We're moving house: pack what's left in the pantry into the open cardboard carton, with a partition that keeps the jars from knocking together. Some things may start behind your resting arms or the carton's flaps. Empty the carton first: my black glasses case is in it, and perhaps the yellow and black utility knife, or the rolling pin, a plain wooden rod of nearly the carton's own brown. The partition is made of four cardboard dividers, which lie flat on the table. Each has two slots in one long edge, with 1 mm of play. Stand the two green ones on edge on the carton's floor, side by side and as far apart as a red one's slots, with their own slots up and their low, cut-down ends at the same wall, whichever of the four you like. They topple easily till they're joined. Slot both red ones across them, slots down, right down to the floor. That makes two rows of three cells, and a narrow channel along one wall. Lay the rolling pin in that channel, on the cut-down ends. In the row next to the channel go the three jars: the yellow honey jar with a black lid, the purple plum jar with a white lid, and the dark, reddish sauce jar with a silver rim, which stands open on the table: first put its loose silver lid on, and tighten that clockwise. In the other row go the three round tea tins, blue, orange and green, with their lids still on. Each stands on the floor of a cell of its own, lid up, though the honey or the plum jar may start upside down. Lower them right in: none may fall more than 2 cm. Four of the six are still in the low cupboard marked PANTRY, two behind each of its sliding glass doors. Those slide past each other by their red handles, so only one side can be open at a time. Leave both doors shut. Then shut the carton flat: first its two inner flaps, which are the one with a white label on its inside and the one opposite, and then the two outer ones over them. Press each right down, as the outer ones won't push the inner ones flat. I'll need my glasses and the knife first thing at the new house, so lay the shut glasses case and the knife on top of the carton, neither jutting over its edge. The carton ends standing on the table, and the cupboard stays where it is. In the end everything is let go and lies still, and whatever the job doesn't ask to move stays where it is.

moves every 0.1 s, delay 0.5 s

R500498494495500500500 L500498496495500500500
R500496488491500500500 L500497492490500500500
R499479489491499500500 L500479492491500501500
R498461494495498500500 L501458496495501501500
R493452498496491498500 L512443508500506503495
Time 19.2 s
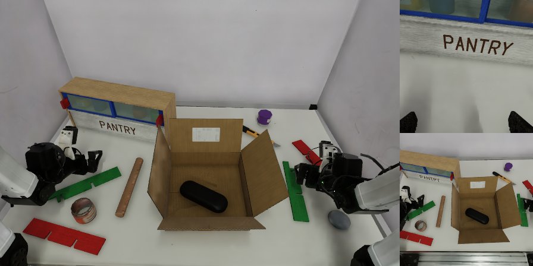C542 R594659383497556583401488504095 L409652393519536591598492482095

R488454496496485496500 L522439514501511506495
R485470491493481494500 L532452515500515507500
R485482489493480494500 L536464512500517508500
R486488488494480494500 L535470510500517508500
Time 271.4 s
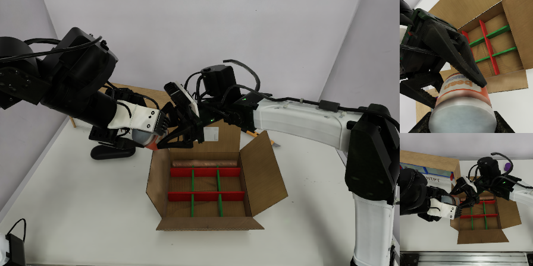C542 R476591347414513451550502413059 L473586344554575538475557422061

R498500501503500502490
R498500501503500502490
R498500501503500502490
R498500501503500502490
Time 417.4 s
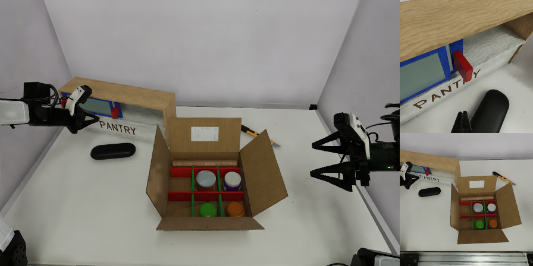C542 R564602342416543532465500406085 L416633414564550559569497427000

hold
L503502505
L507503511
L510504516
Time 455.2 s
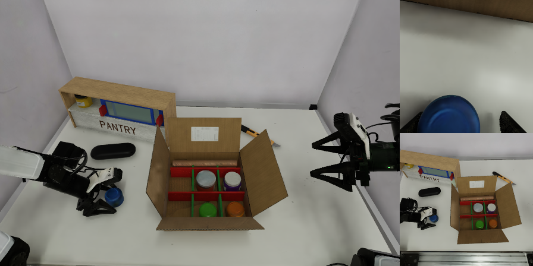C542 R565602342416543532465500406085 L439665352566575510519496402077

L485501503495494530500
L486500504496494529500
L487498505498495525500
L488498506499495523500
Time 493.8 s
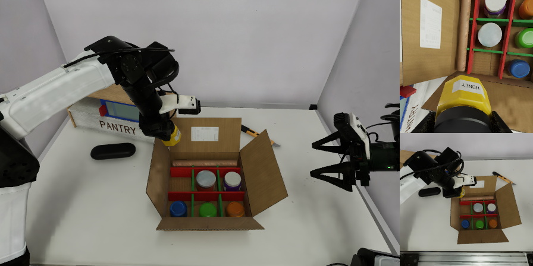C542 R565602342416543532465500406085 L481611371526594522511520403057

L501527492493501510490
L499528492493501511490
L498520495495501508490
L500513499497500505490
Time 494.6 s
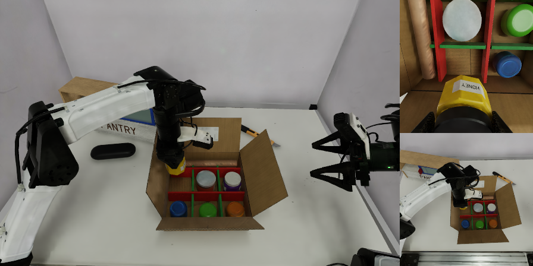C542 R565602342416543532465500406085 L485633365506600503503503400057

L502504502
L504502504
L505502505
L505503505
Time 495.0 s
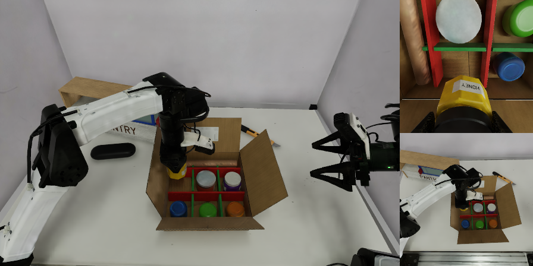C542 R565602342416543532465500406085 L486637365503600501503501400057

L502502503
hold
L499497500
L499496500
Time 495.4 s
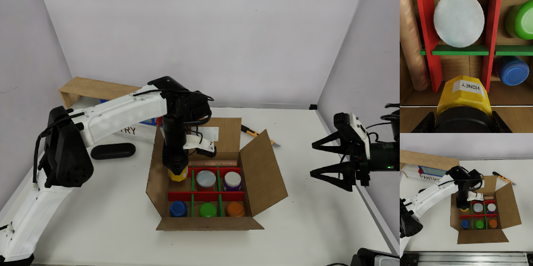C542 R565602342416543532465500406085 L487639366502600501502500400057

L499496500
L499497500
hold
hold
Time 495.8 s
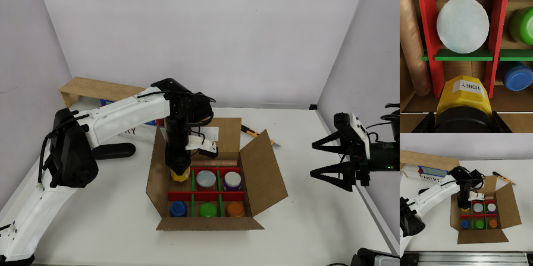C542 R565602342416543532465500406085 L488641367502600501502500400057

hold
hold
hold
hold
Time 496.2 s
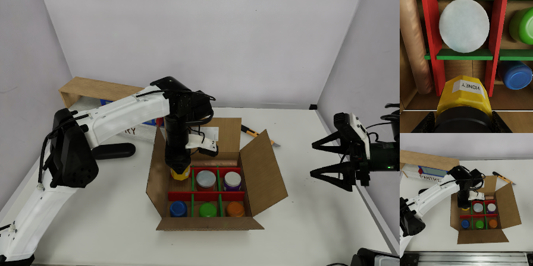C542 R565602342416543532465500406085 L488640367502600501503501400057

hold
L501505502
L503511504501500501490
L503518504
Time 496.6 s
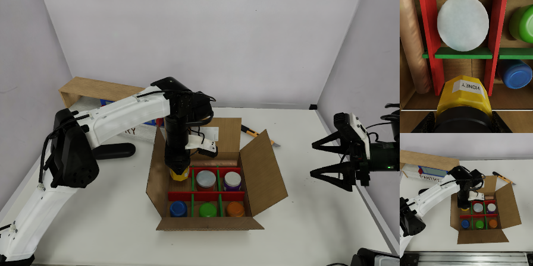C542 R565602342416543532465500406085 L488640367501600501503501400057

L503524504
L503527503
L502527502
L502525502
L502522503
L503514503502500498490
L503510503503500497490
L502509502502500497490
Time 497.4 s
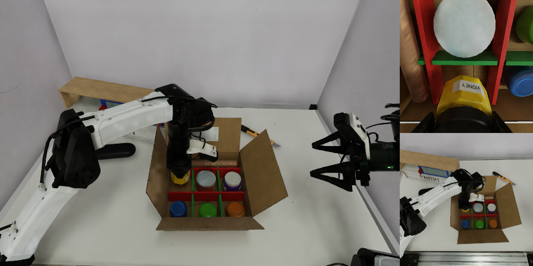C542 R565602342416543532465500406085 L488646367499600500503500400057

L500510501
L501504501
L502502501502500498490
L500503500
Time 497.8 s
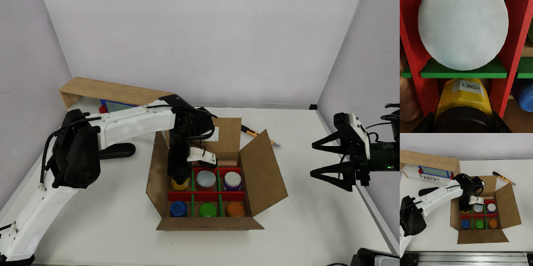C542 R565602342416543532465500406085 L488653368498600500503500400057

L498505499
L497505498
L498501499
hold
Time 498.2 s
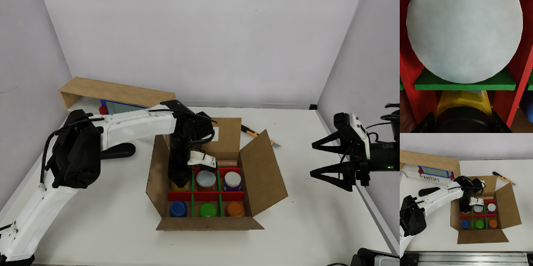C542 R565602342416543532465500406085 L488657368498600500503500400057

L498499499
L498499499
L498499499
L498499499
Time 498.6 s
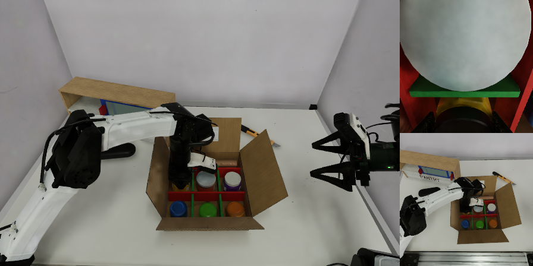C542 R565602342416543532465500406085 L488659368498600500503500400057

L498499499
hold
hold
hold
hold
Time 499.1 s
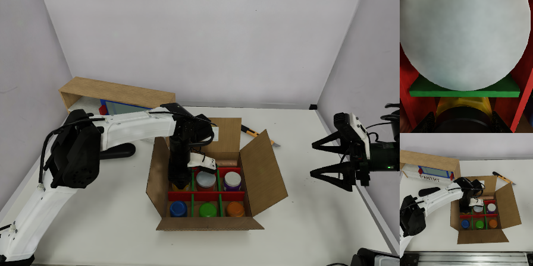C542 R565602342416543532465500406085 L488659368499600501503501400057

L499499500500500500514
L499499500500500500508
L499499500500500500507
L501498501
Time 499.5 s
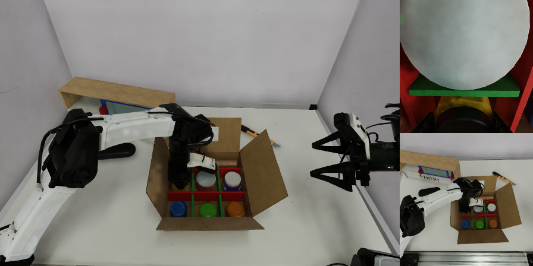C542 R565602342416543532465500406085 L488659368500600501503501400057

L501497501
L501497501
L501497501
L498488498499500501500
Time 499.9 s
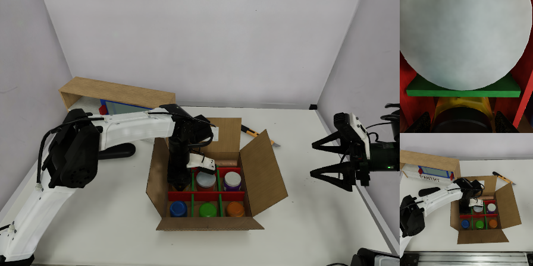C542 R565602342416543532465500406085 L488660367499600501503501400065

L494479495497500502500
L494468495497500502500
L496462497
L500460499499500499500
L502460501500499498500
L507462506503498493500
L511464512505497489500
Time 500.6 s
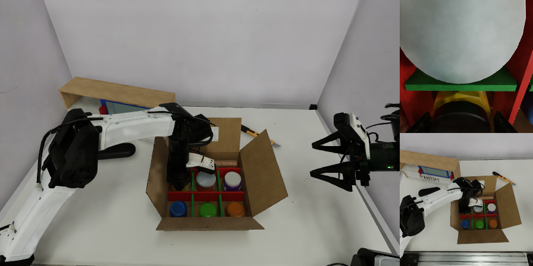C542 R565602342416543532465500406085 L487657367498600500503500400065

L511467517507495486510
L514459522509493482510
L512448530512490477507
L511442535513488474500
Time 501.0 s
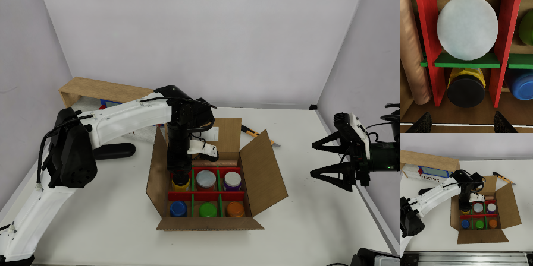C542 R565602342416543532465500406085 L489642369503600505503505400065

L504443539513486474500
L498449539512484475500
L490459540510482477500
L485463541509481478500
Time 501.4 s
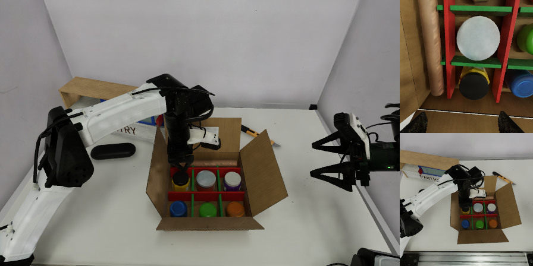C542 R565602342416543532465500406085 L491634372513599512508511401074

L482467541508481479500
L479469541508481480500
L485476533507485483500
L482480530507485484500
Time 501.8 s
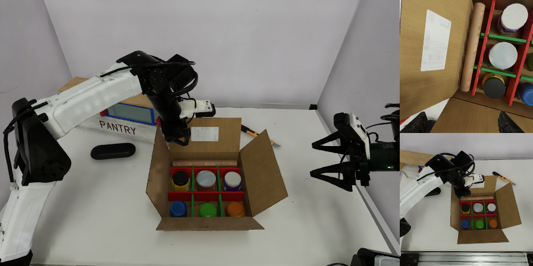C542 R565602342416543532465500406085 L490618381529592526523520405074

L479481530507484485500
L480484527506486486500
L474484530506484486500
L470487529506483486500
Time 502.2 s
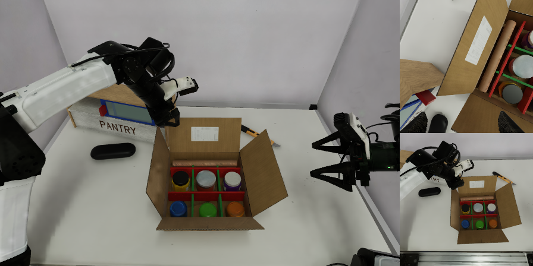C542 R565602342416543532465500406085 L480609392536584540547521414074

L472492526505485488500
L468496524504484488500
L467499523504484489500
L466504521503484489500
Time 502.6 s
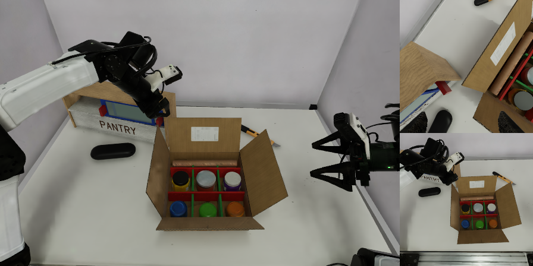C542 R565602342416543532465500406085 L473606396537580548559520421074

L464507519503483490500
L464509518503483491500
L463512516503483491500
L474506516503488493500
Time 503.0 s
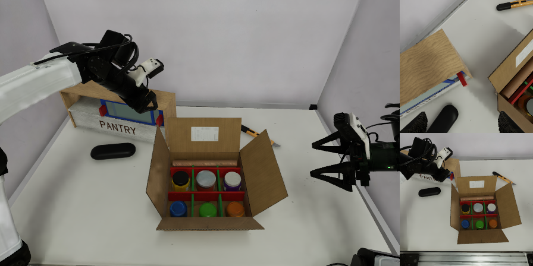C542 R565602342416543532465500406085 L462606401535576554572516432074

L473508515503487493500
L472510513503487493500
L465519510502485493500
L472513510502488495500
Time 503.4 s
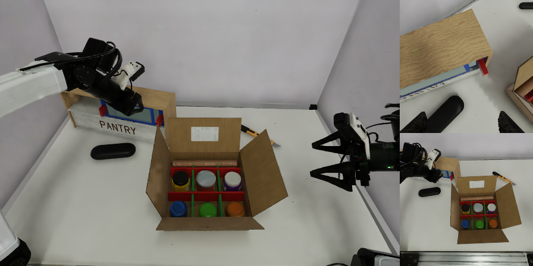C542 R565602342416543532465500406085 L449611403529576558584509446074

L474512512503488495500
L475513513503489495500
L472517510502488496500
L475518515502489497500
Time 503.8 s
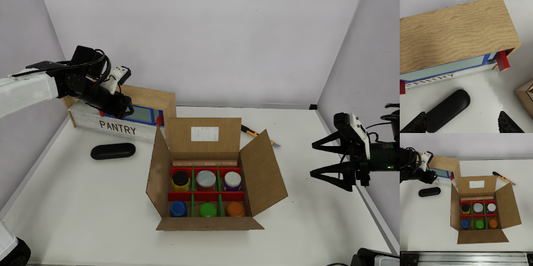C542 R565602342416543532465500406085 L440617403525576560590505457074

L483515520503492497500
L490512522503494498500
L492513522503495498500
L495518521501496499500
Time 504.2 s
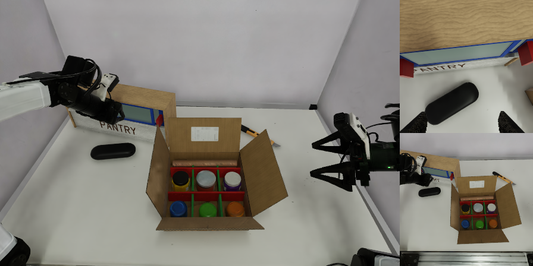C542 R565602342416543532465500406085 L431623403520577560594501467074

L497519521
L498519520499498500500
L498517520
L498513521
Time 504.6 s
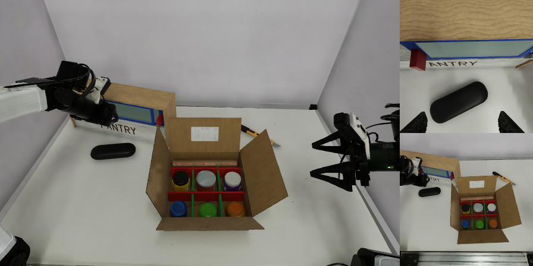C542 R565602342416543532465500406085 L428624405518576562596500472074

L499509523
L499505523503498500500
L498502522503498500500
L498500520503498500500
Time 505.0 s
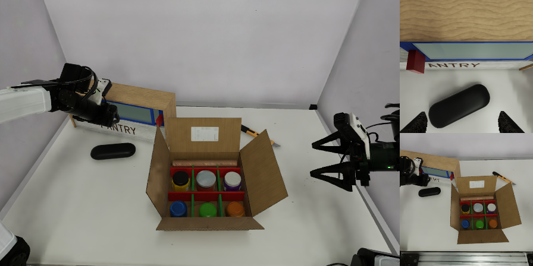C542 R565602342416543532465500406085 L428628407517578561596499474074

L498500518503498500500
L497501517503498500500
L497503515
L497503514
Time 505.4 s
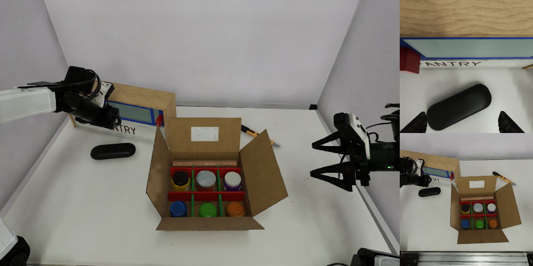C542 R565602342416543532465500406085 L428631408517579559596499474074

L498501510
L499497506
L500496503
L500498501
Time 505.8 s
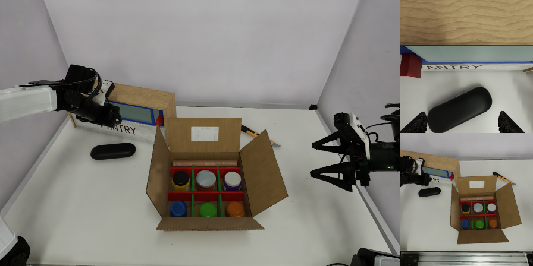C542 R565602342416543532465500406085 L428630410517578560597500474074

hold
hold
hold
L501501506
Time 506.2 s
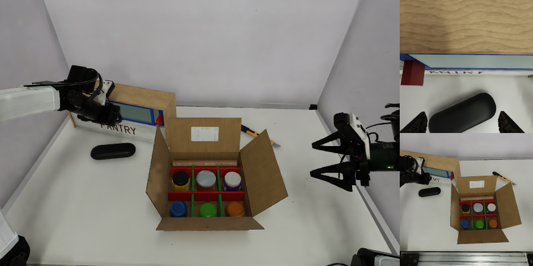C542 R565602342416543532465500406085 L427631413516577562597500475074

L502503512501500499500
L504506518
L504510519
L505511517
L505509516
L505507513
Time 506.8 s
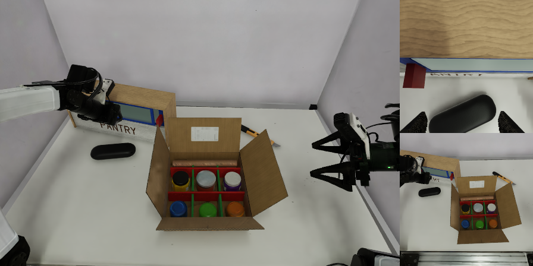C542 R565602342416543532465500406085 L428630415516576563597500475074

L505507512
L496505510499502500500
L488504508499504500500
L474503508499504500500
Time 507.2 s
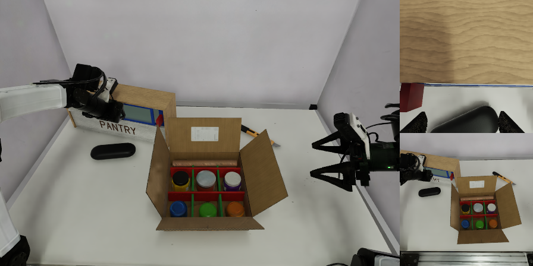C542 R565602342416543532465500406085 L429633420516576563597500476074

L465504507499505500500
L460504509499505501500
L457505510498505501500
L471505506498505502500
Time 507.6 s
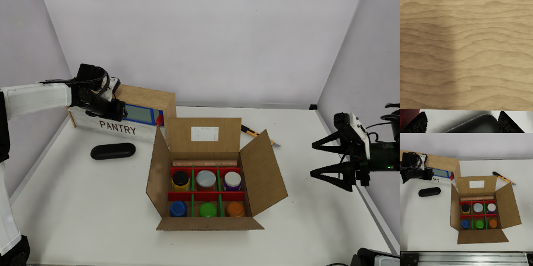C542 R565602342416543532465500406085 L428634424515576564597500477074

L472505505498506502500
L473505504498506501500
L479505503498506501500
L472505505498504501500
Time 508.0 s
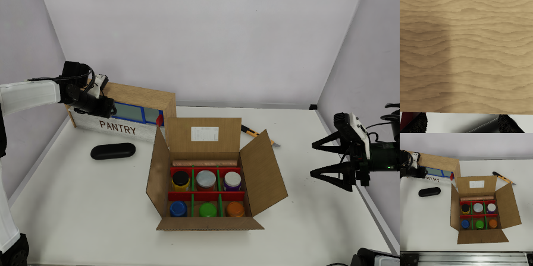C542 R565602342416543532465500406085 L415634428515575564597499478074

L472505504498504501500
L480505503498505501500
L479505503498504500500
L482504502498504500500
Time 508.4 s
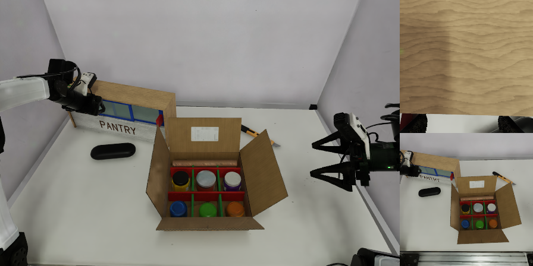C542 R565602342416543532465500406085 L406634430515575564597500477074

L485504501498504500500
L486504501498504500500
L489504501499504500500
L492505500498504500500
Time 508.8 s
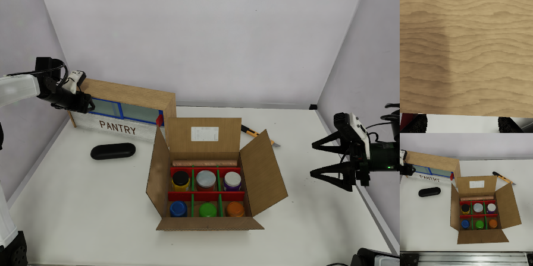C542 R565602342416543532465500406085 L397634433514575564598500478074

L494505499499504500500
L495504500499504500500
L494504500499503501500
L491504502
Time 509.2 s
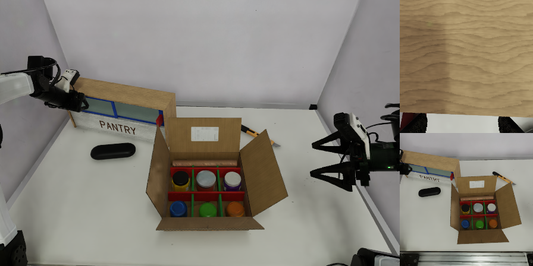C542 R565602342416543532465500406085 L390634434514576564598500478074

L489504502
L490504502
L490504502
L490504503
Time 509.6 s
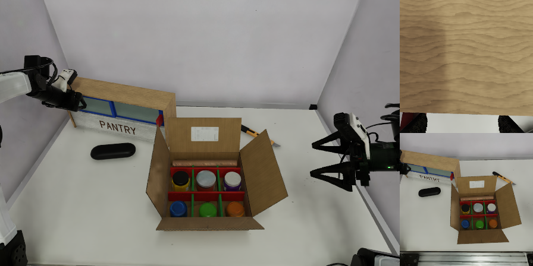C542 R565602342416543532465500406085 L389634434515576564597499477074

L490504503
L490504503
L490503503
L490502502
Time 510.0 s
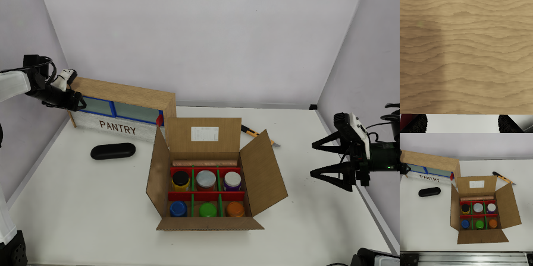C542 R565602342416543532465500406085 L389634434517576562597498476074

L490502503501498502500
L490501503501498502500
L490501503501497502500
L490501503501497502500
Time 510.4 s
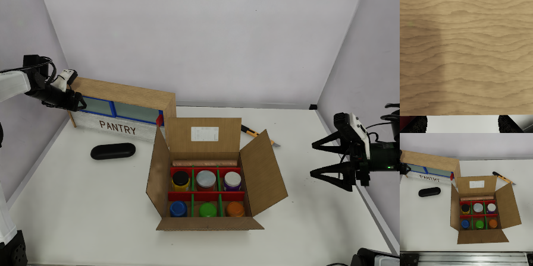C542 R565602342416543532465500406085 L389635434519576562596497473074

L490501503501497502500
L490501503501497502500
L490501503501497502500
L490501503501497502500
L490501503501497502500
R494506505493501496460 L491498494501498502500
R489511510486502493460 L492495486501499501500
R476514513481502490460 L490492478
R468513517481503488460 L488488472
R476508518486505489460 L488487472498497501500
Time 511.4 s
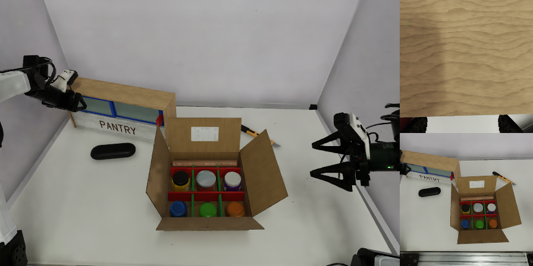C542 R565602342416543532465500406085 L389635434519576561596498473074

R474504518490508490478 L490486469497497501500
R471501517492509491500 L495486468497498501500
R466497513494507493500 L496486466497498501500
R462495512495508495500 L503483465498501500500
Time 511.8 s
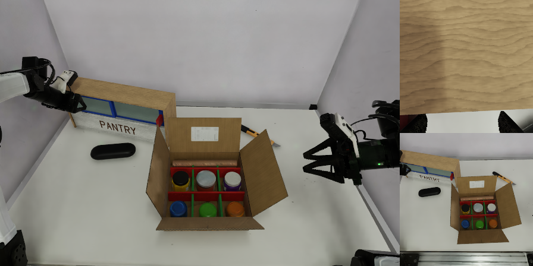C542 R559605342417551522468490406032 L389635433521575563595498470074

R462495512496510495500 L522482465498507498500
R457493508497510496500 L539484464497512496500
R468490510500509498500 L540488468496512495500
R468489509500510500500 L545489467496514494500
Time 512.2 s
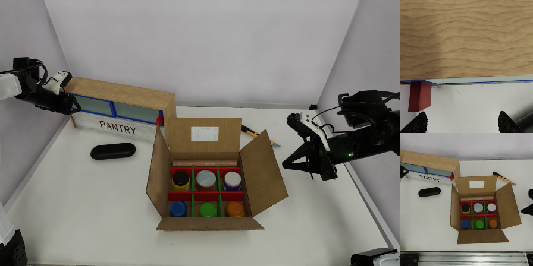C542 R547609342423563511469477408000 L383633428516576563597501474074

R466489507501510501500 L549490464495516493500
R457487501500509502500 L553490459495518492500
R463486502501508502500 L551489463495517491500
R464485502501509504500 L553487460496518491500
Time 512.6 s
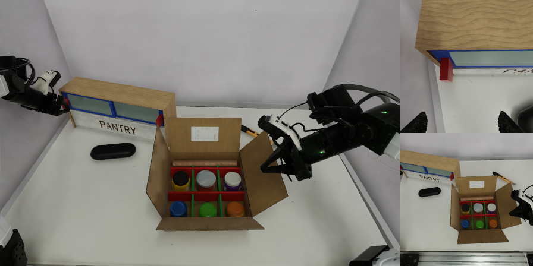C542 R536610341427568507466472410000 L380629423514575564597504475074

R463483499502510505500 L555487457496520490500
R457483493501509505500 L558487451496522490500
R464483497502509505500 L554488456496519490500
R465482497501510506500 L555486453496520489500
